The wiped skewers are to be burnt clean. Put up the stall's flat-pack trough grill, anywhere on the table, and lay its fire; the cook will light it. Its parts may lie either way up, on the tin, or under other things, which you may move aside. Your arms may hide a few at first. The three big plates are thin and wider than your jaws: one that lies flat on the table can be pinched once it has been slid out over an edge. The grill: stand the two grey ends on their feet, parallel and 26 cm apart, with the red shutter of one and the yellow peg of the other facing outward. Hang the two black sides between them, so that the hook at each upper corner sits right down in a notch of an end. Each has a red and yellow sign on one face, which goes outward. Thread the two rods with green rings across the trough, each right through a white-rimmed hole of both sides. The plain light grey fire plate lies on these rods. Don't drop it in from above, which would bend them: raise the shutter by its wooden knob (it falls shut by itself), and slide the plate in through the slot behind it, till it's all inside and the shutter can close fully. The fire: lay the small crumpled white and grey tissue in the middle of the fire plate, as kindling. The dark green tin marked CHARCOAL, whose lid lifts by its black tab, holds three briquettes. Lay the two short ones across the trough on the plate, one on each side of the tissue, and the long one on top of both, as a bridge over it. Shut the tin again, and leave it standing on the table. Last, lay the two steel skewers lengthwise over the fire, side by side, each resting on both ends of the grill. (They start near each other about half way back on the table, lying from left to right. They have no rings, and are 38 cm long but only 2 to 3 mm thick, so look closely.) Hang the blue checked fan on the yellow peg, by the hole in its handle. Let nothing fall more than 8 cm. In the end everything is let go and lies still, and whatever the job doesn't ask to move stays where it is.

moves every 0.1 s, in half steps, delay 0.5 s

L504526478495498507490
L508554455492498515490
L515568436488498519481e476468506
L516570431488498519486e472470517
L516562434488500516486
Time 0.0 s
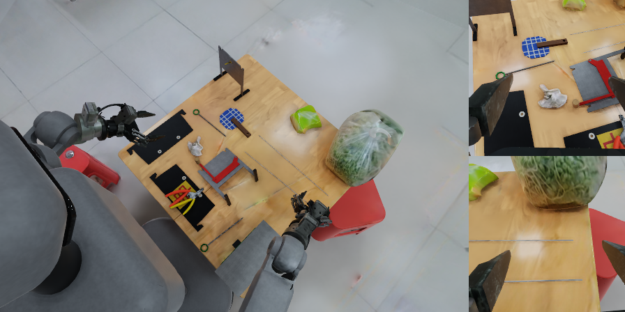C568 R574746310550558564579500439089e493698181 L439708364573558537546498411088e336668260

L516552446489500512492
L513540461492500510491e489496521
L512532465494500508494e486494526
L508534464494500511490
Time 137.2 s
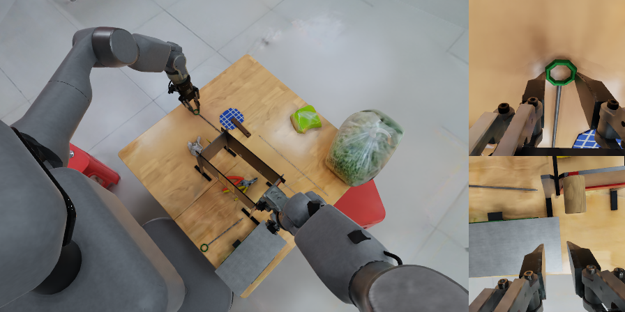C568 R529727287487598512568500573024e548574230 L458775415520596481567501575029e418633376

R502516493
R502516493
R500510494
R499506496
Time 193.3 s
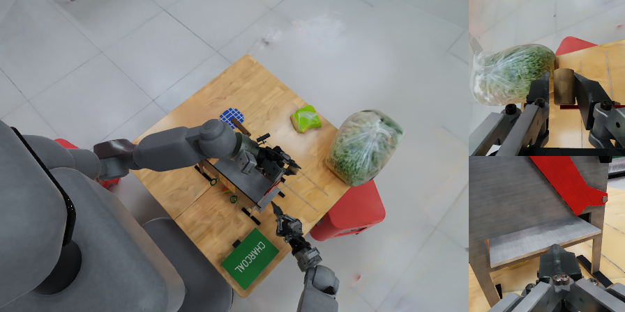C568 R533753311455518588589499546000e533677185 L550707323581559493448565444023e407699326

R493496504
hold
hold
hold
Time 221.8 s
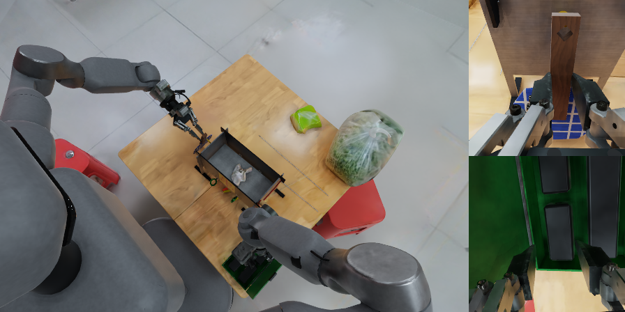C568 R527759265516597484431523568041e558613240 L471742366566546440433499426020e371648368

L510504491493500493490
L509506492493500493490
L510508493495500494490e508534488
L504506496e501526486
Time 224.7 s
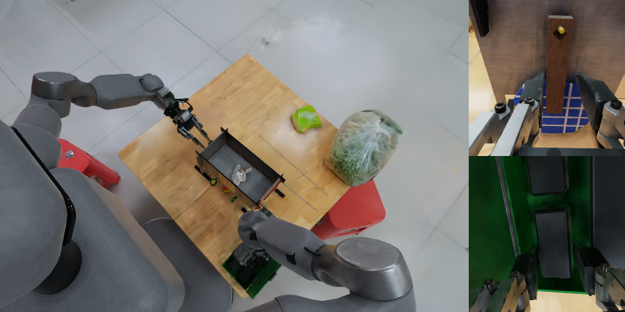C568 R527769265516597484430522568034e557621243 L474744362571529435433499426032e373664361

R499478499 L474502531500488503515e475502487
R499456499 L468504534501488504511
R500442500 L470504535501488504516
R500440503 L471504534501488504511
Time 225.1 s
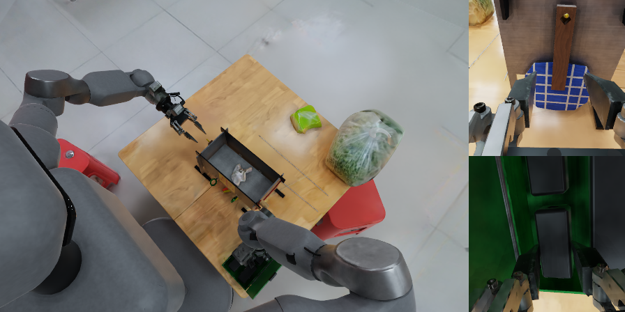C568 R527769265516597484430523568033e557620243 L468743369574531440438498422048e370662360

R500462506 L470504532501486504515
R500484506 L470502532501486504510
L470502530500488503511e481500488
L473502530500490503507e482504486
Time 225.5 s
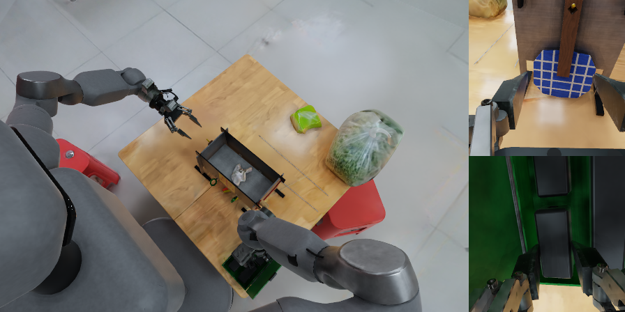C568 R527764264516597484430523568033e557617242 L463744375578532446444497417065e366661359

L470504532500488506505
L470504532501488504500
L470502532501488504500
L473504530500488503500
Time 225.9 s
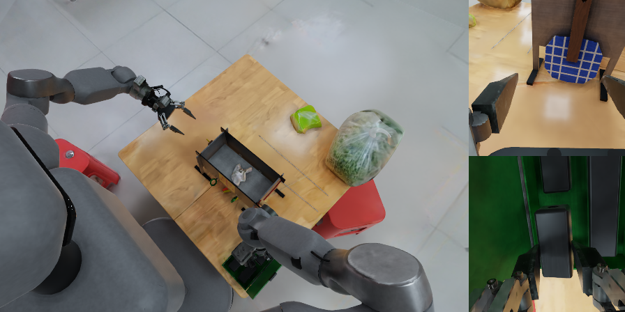C568 R527758265516597484430523568033e558612240 L457744381582535454452496412081e362659358

L479502522500492503500
L482504519500494503500
L485502519501494501500e491506490
L482502519500492503500e488506489
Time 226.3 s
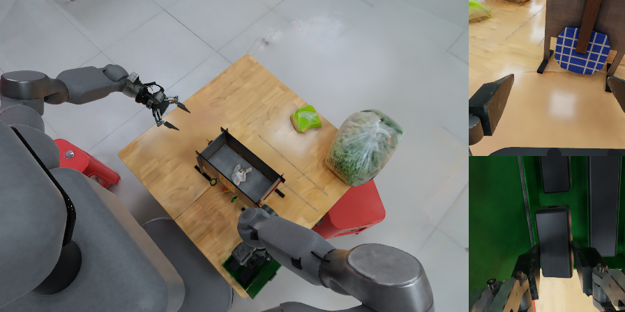C568 R527758265516597484430523568033e558612240 L452745387584536460459495409087e359659356

L486500515500494503500
L490500509
L492500510501498501500
L491502511501496501500
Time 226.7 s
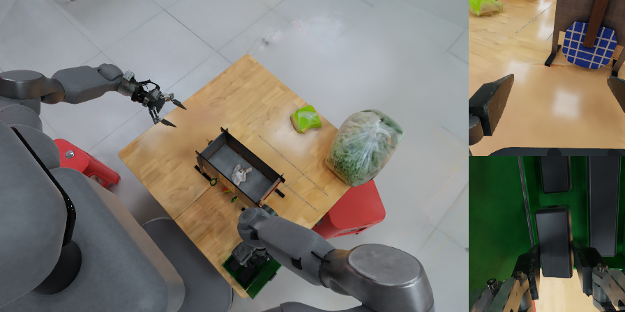C568 R527758265516597484430523568033e558612239 L449745391585537464463494407087e358658356

L488502514
L488500514500496500500
L492498510
L496500504
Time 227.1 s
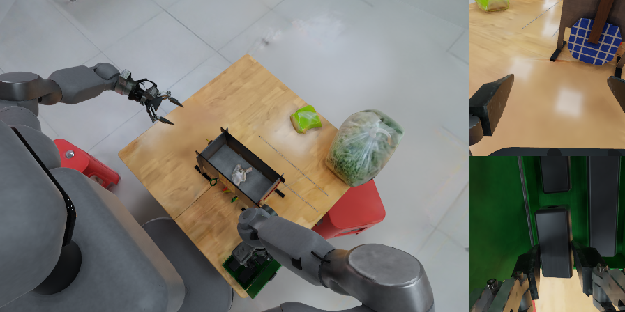C568 R527758265516597484430523568033e558612239 L446745394586539467467494406087e356658355

hold
hold
hold
hold
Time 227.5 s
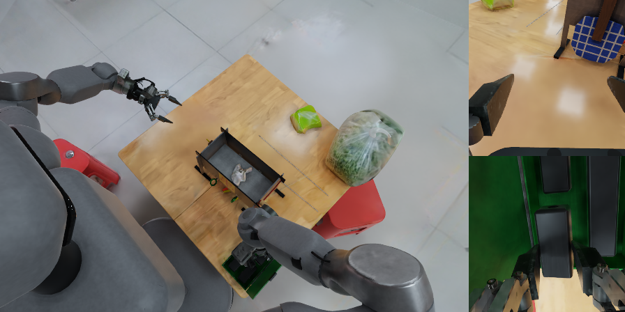C568 R527758265516597484430523568033e558612239 L444746396587539469469494405087e356658355

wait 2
R498470515
R494438529501500501490
R495410551506498503490
R496398552506498503490
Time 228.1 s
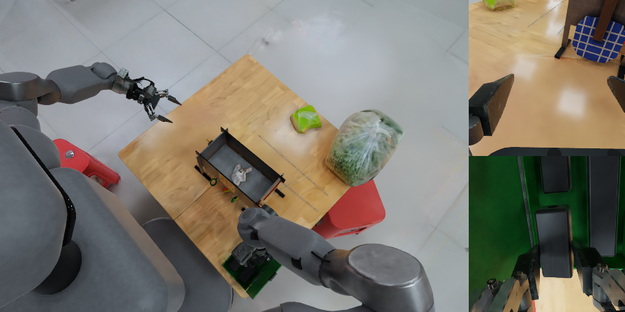C568 R527758265516597484430523568033e558612239 L444746396587539469469494405087e356658355

R498392558507498502490
R497392559507500502490
R496392558507500502490e492446467
R497392559507498502490e492452467
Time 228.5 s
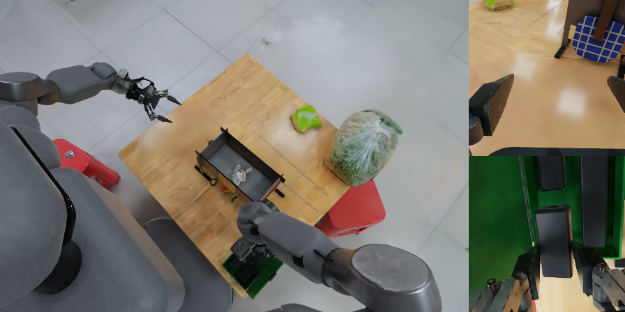C568 R526750268515598484430522568033e558606238 L444746396587539469469494405087e356658354

R494392559507498505490
R495392561508498503490
R497412578510498502490
R494430595510498505490
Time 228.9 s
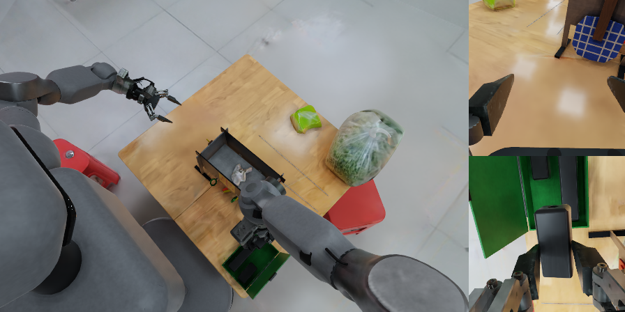C568 R524729277512598486430519569033e556593233 L444746396587539469469494405087e356658354

R492464599508498506490
R492488596508500503490
R488520576504500504490
R488538562504498504490
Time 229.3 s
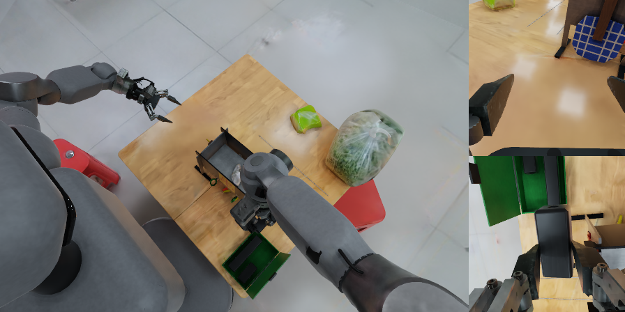C568 R522709288509599489428514568033e554584229 L444746396587539469469494405087e356658354

R492546548504500504490
R492546542
R492542539503500503490
R491540535e503542530
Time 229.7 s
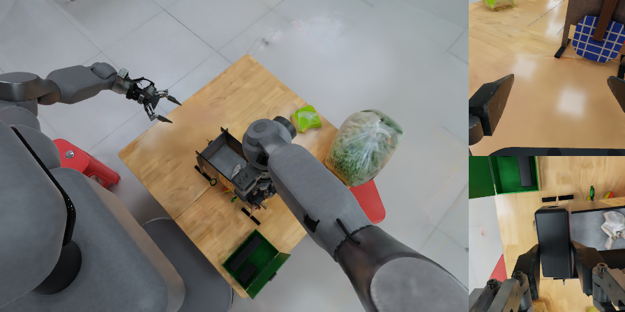C568 R520702306506600495427508568033e551583237 L444746396587539469469494405087e356658354

R494538532501500504490e504544526
R491540535
R493544534503500503490
R491550529
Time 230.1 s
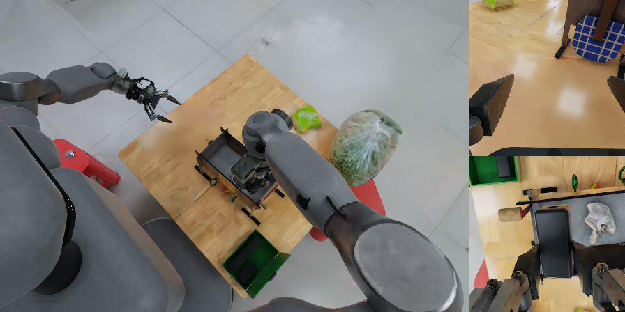C568 R519710315503600497427504568033e551589245 L444746396587539469469494405087e356658354

R495570515
R498590507e505574520
R497596497e506584513
R492592497
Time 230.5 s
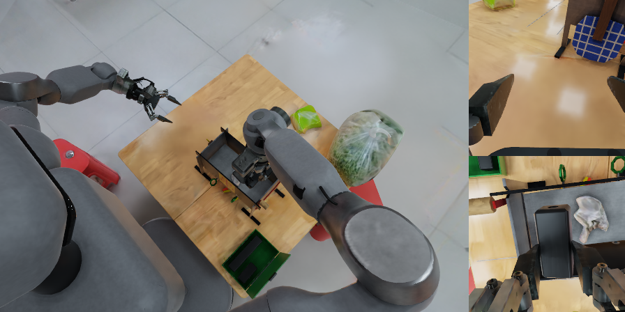C568 R518717322501600499426502568033e551596251 L444746396587539469469494405087e356658354

R493568498
R496550496
R499536499e501536499
R499530499e503536494
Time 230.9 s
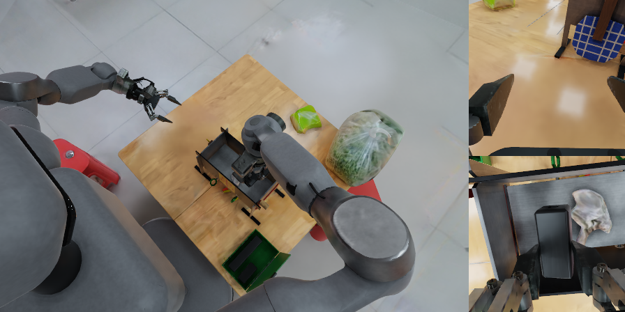C568 R518728326502600500426501567033e550604255 L444746396587539469469494405087e356658354

R497518500
R499506501
R500502500501500501514
R500504500501500501510
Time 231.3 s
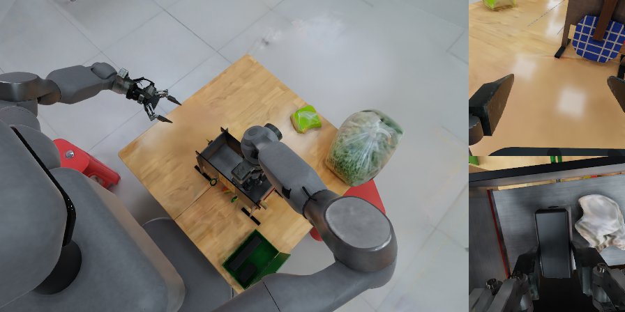C568 R517742326501600500426501567033e550615257 L444746396587539469469494405087e356658354

R499504499500500500507
R499504499
hold
hold
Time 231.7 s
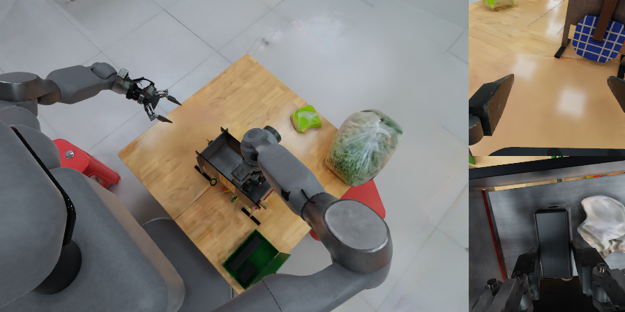C568 R517745326500600500426501568034e551619257 L444746396587539469469494405087e356658354

hold
R500464500
R500428500
R503392506
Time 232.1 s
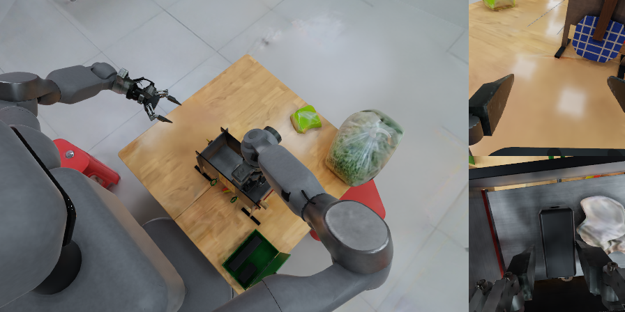C568 R517745325500600500426500567041e551618256 L444746396587539469469494405087e356658354

R503380506
R501388477500500497500e517448453
R500402446499500496500e520452439
R492426416497500497500
R492436402496500493500
R491482395495500494500
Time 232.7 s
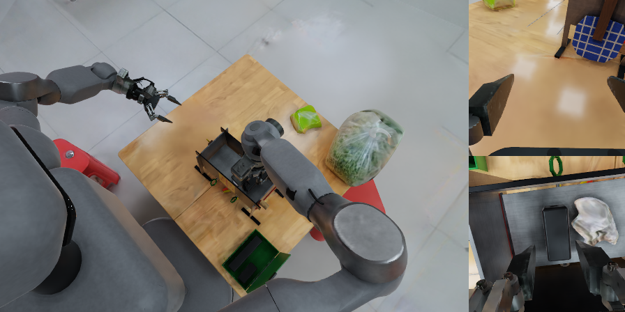C568 R516734324500600499427501568041e552612254 L444746396587539469469494405087e356658354

R493520396495500494500
R492552402493500495500e509504471
R489564413494500497500e507514483
R494558427494500497500
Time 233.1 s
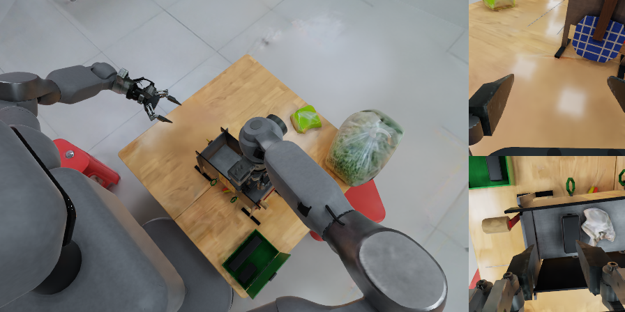C568 R516714312503600497427505569041e555602243 L444746396587539469469494405087e356658354

R493550439493500498500
R494540452
R494536457496500498500
R494538454
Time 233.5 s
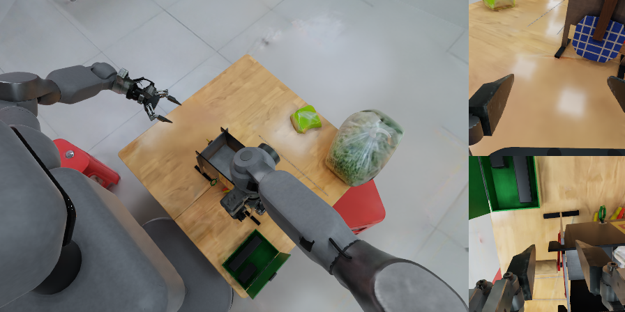C568 R515719294508600494428509569041e558600234 L444746396587539469469494405087e356658354

R493540453496502498500
R494540452
R495536456496500498500
R495536453
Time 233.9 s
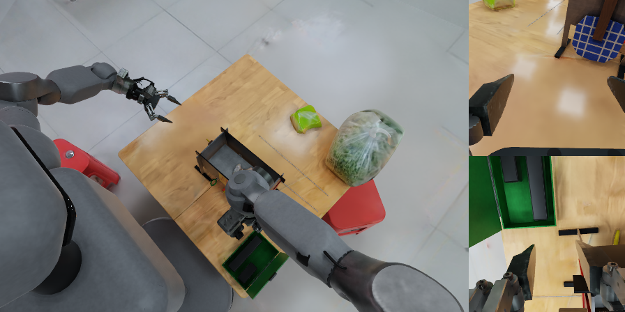C568 R514728284510599491428513568041e559604232 L444746396587539469469494405087e356658354

R493538453496500498500
R494540452
R493538453496502498500
R494536452
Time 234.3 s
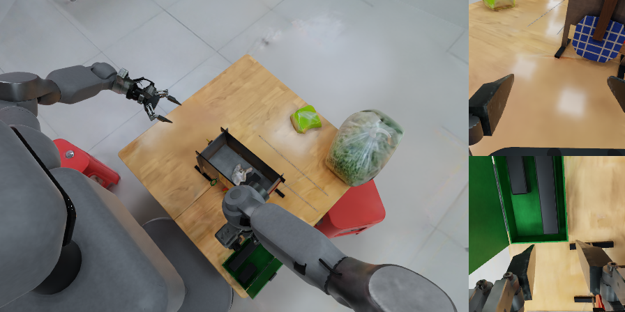C568 R514735276511599490429515569041e560608232 L444746396587539469469494405087e356658354

R494536454496500498500
R494540452
R493542450496500498500
R493544444494502497500
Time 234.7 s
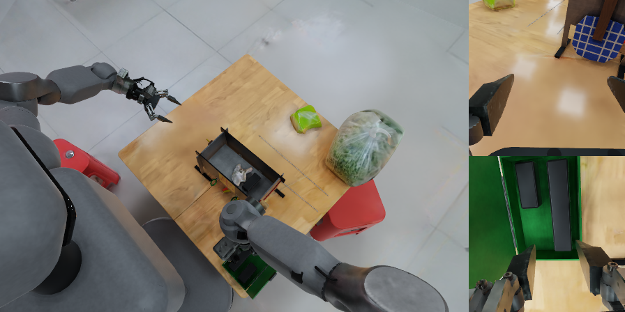C568 R513743268513598489429517569041e560613231 L444746396587539469469494405087e356658354

R493546444
R494536454e500534492
R496526463494500500500
R500514482
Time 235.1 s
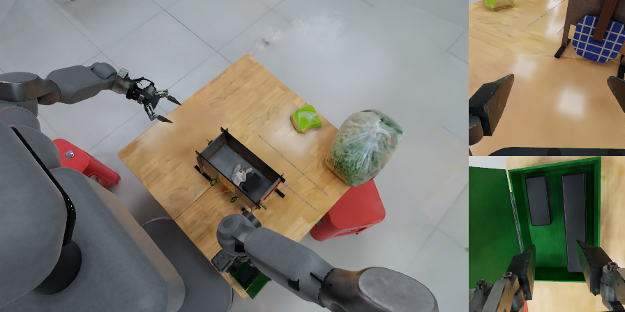C568 R513750260515598487430520569041e560618231 L444746396587539469469494405087e356658354

R500504494
hold
hold
R500514500
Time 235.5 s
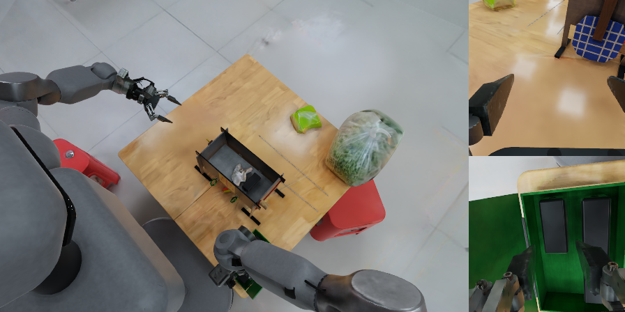C568 R512758251516598485430522568041e560623230 L444746396587539469469494405087e356658354

R500526500
R500534497
R499534496
R500534497
R500534497
